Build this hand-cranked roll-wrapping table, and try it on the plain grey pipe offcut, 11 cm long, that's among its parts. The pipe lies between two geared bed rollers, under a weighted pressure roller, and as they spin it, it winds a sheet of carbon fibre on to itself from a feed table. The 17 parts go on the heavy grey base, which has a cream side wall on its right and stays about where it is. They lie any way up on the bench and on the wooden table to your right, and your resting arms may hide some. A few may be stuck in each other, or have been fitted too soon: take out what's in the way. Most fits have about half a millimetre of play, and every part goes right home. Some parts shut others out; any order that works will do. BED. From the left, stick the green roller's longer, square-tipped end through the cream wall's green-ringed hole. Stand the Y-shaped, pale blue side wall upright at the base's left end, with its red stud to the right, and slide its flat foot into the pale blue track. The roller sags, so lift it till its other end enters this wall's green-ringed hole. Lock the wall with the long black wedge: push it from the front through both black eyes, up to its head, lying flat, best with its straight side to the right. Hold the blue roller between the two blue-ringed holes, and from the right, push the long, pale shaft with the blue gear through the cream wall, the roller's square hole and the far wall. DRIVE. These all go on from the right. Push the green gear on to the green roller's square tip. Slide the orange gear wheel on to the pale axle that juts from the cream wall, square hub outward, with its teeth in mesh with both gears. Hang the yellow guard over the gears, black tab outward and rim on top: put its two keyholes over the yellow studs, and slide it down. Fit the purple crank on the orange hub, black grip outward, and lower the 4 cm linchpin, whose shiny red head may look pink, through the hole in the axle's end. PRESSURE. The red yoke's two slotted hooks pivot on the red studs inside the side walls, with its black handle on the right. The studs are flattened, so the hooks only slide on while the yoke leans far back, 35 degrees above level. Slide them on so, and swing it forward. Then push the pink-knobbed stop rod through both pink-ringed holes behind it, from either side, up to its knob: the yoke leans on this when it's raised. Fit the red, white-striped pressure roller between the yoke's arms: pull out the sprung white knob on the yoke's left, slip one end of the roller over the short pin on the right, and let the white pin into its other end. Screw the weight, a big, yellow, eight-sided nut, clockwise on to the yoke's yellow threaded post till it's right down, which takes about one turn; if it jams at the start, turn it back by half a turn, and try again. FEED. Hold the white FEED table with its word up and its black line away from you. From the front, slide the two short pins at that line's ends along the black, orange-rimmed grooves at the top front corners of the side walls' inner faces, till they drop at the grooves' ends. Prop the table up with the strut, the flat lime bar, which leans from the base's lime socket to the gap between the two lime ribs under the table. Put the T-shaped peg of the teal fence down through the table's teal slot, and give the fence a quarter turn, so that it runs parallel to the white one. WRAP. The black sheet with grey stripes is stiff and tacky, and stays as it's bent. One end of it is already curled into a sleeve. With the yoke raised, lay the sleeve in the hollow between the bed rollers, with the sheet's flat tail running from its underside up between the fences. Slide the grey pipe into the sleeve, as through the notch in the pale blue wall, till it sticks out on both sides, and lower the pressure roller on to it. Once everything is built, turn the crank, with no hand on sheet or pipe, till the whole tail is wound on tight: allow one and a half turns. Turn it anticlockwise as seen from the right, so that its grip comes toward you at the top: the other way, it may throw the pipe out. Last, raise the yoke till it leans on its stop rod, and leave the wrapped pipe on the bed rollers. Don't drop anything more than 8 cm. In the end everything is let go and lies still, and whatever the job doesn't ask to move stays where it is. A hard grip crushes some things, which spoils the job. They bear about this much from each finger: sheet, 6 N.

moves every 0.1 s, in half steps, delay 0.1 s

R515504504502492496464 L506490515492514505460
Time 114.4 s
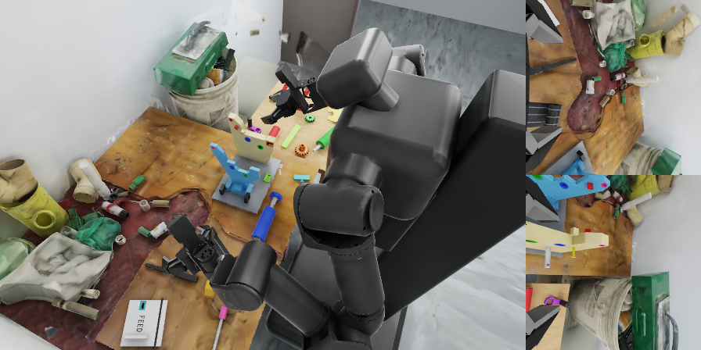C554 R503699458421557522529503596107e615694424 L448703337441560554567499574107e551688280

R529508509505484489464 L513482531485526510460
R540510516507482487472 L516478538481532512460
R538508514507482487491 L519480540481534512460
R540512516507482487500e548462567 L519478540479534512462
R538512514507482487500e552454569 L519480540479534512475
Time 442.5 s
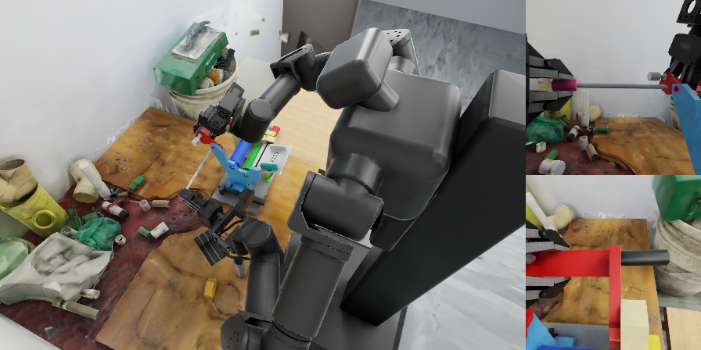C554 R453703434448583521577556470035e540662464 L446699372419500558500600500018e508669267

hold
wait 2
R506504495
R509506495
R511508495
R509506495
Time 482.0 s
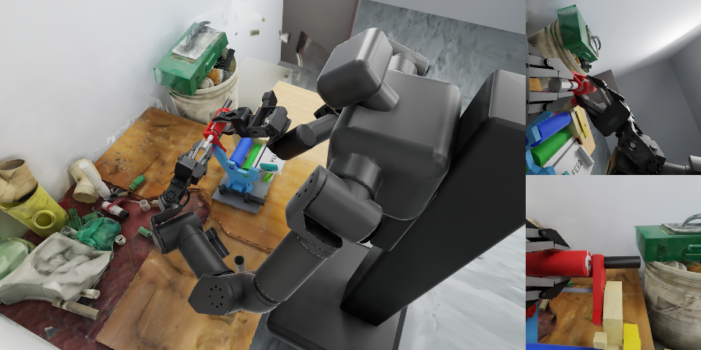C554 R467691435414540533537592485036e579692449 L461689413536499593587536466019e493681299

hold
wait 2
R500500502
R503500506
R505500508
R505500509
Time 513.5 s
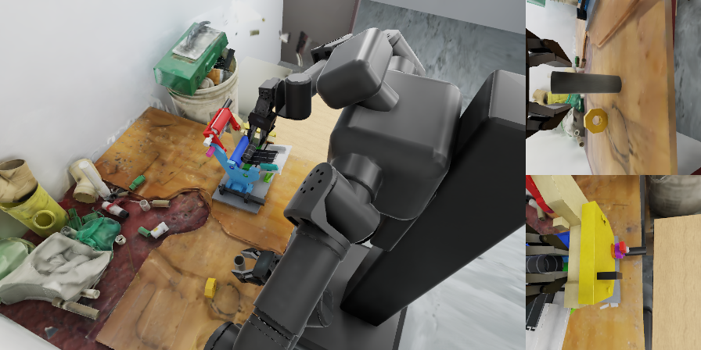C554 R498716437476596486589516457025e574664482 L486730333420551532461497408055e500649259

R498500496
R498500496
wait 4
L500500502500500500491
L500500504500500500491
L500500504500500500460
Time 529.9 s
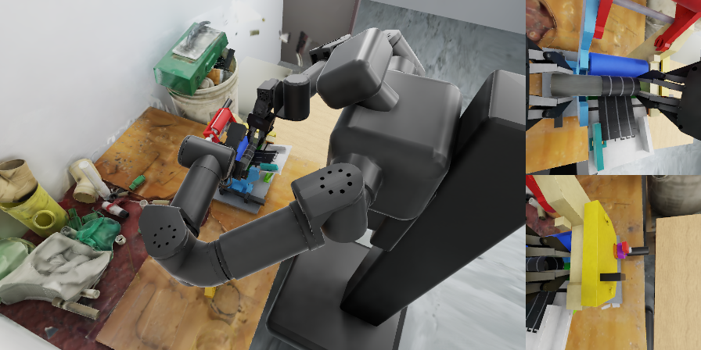C554 R497716436477596486589515457020e572664482 L484717404517588544593500464033e468644304

L503502508
L503502506
L503504506
L502504504
hold
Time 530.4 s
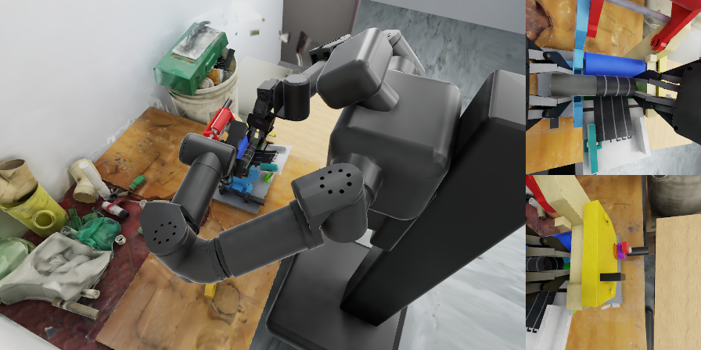C554 R497716436477596486589515457020e572664482 L485717406517588544593500464033e468644306

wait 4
L500502498498500500514
L500502498498500500507
L500502500498500500505
L498496504
L498496502
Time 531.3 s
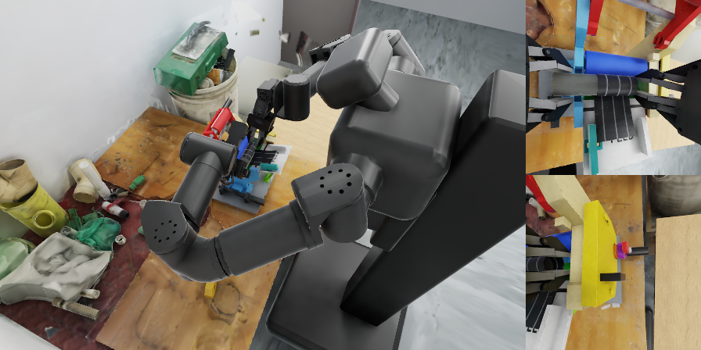C554 R497716436477596486589515457020e572664482 L485718405517589543593499464040e468644306

L498496502
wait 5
L492500479
L485500459
L481498454
L485492459
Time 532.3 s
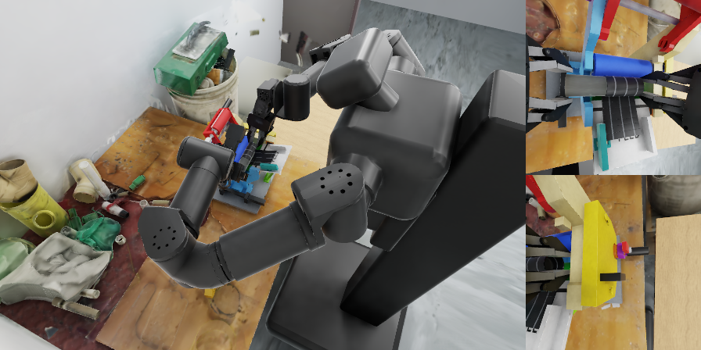C554 R497716436477596486589515457020e572664482 L483717400517589543593499464040e469643302

L491494477
L495500492
L502502500502500500481
L500500498502500500481
L500502496500498500487
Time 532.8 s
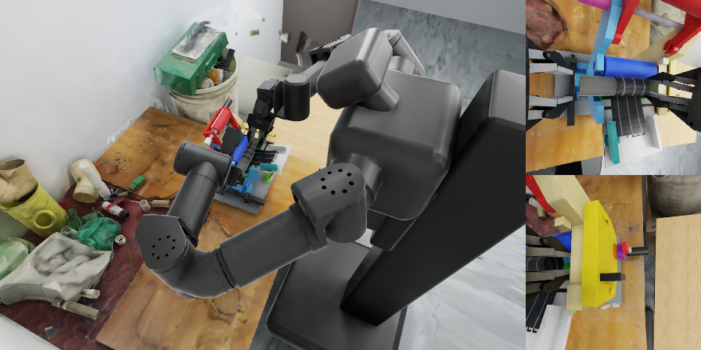C554 R497716436477596486589515457020e572664482 L481716397517588544593500464024e469642297

hold
hold
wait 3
L500500502
L503500506
L503500510
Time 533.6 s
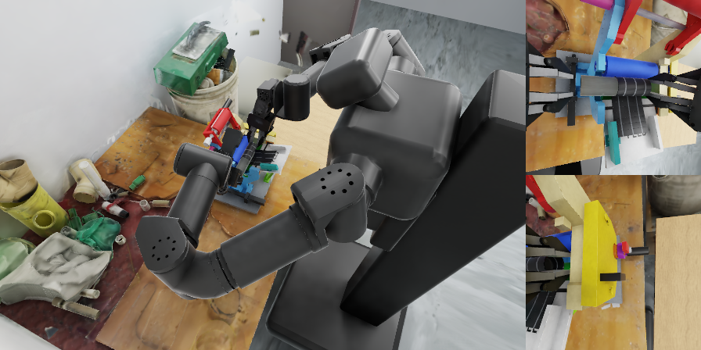C554 R497716436477596486589515457020e572664482 L482717397517588544594500465021e469642298

L506500515
L506500517
L506500519
L506500519
L506500519
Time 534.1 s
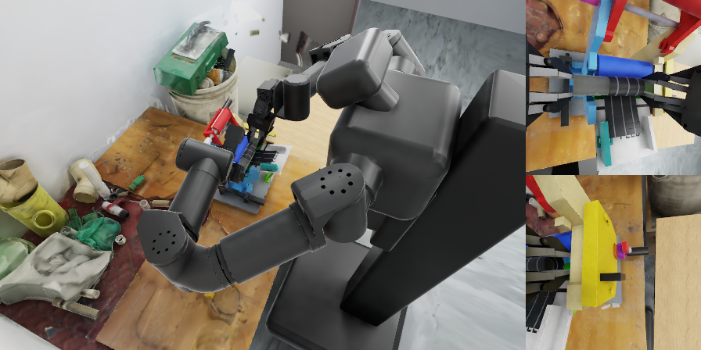C554 R497716436477596486589515457020e572664482 L483716401517588544594500465021e469643301

L506500519
R504486502 L504502514
R506472503 L503502510e501512510
R509464507 L503502506
R509464507 L503500508
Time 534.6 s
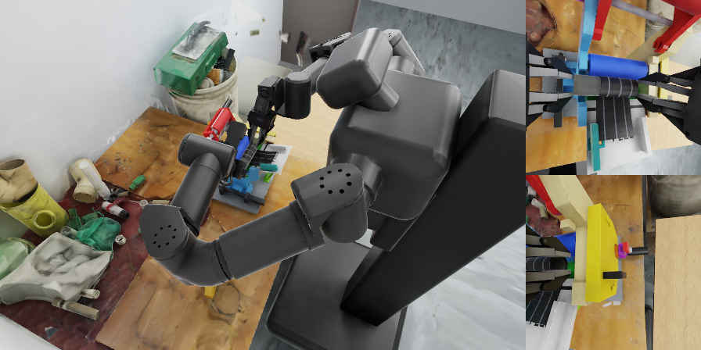C554 R498712436477596485589515457020e572662483 L485717404517588544594500465021e468644304

R505476506 L500500504
R503480506 L503500508
R507480505 L503500512
R505482506 L503500512
R503486506 L503500512
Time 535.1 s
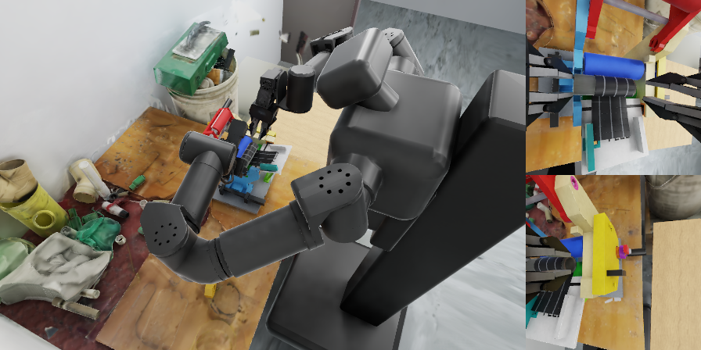C554 R499706437477596486589515458020e572659484 L485716406517588544593500464021e468645306

R505488506 L506500513
R503488506 L506500513
R502492504 L503502508
R502492504 L501502508
R502492504 L503500512
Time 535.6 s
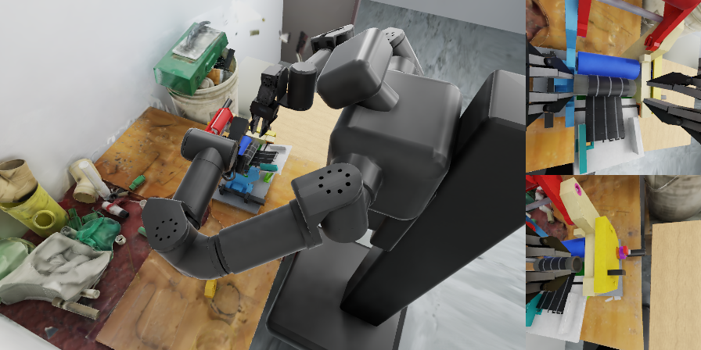C554 R500704437477596486589515458020e572658485 L486717408517588544594500465021e468646309

R502492504 L504500514
R500494504 L503500508
R500498502
hold
hold
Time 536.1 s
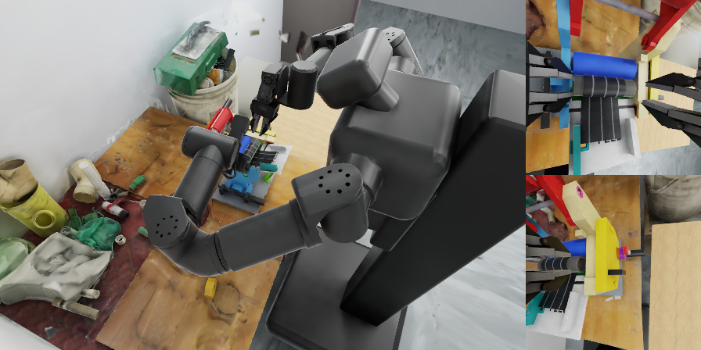C554 R500703437477596486589515458020e572657486 L487716410517588544594500465021e468646308

R497492510500500504517 L491502473
R494484519499500506517 L480502446500498502500
R494482521499498506511 L478510428504482504540
R494482521 L490514431509470505540
R492482521498498504500 L500518430511466505540
